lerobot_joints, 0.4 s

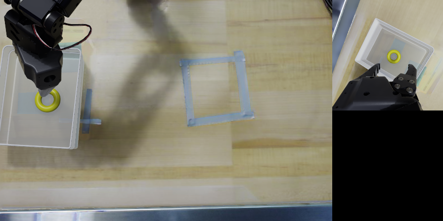R joints 33 -2 1 69 -119, 202 -137 100, 31 -21 -93, -88 -45 -19, 48. Camera 351 47 702, -18 -2 -98, -2 100 -1
{"j1.pos": 33.4, "j2.pos": -2.0, "j3.pos": 0.9, "j4.pos": 69.4, "j5.pos": -119.2, "grip.pos": 42}

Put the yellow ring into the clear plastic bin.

{"j1.pos": 33.3, "j2.pos": -5.6, "j3.pos": 2.3, "j4.pos": 70.5, "j5.pos": -118.7, "grip.pos": 43}
